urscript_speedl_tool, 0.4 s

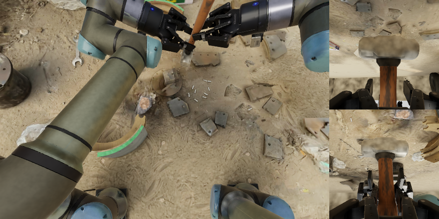R 103 366 365, -87 47 15, -17 0 -99, 34. L 94 403 369, 92 37 -15, 17 -3 98, 54. Camera 817, 1 95 31, 100 -1 0

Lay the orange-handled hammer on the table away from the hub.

speedl(in_tool([0.000, 0.000, 0.000, 0.00, 0.00, 0.00]), a=5) # right
rq_move(255) # right
speedl(in_tool([0.001, 0.001, -0.002, 0.00, 0.01, 0.00]), a=5) # left
rq_move(213) # left
